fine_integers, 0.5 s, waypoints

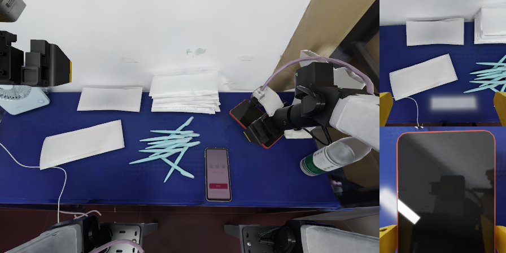R 311 -205 79, 34 28 -90, 64 -77 0, 84. L 270 273 328, 48 0 -88, -1 -100 -1, 94. Camera 54 2 549, 46 1 -89, 1 -100 -1
31121,-20533,7854,-27482,-9931,-6413,8391,26962,27251,32813,-30349,271,-7763,9400

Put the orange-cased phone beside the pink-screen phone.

21631,-20490,5502,-30243,-2395,-6315,7630,26966,27249,32837,-30345,274,-7780,9400
